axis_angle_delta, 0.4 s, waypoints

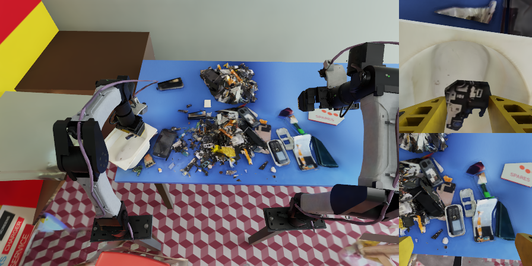R 278 -354 321, 50 0 -87, 1 -100 1, 94. L 338 279 111, -3 -1 -100, -39 -92 2, 37. Camera -143 40 857, 53 -3 -85, -5 -100 0

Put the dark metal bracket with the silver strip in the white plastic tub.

left position: 0.0 0.6 0.0; rotation: 0.50 -0.77 0.41 1.5; gripper: 0.0
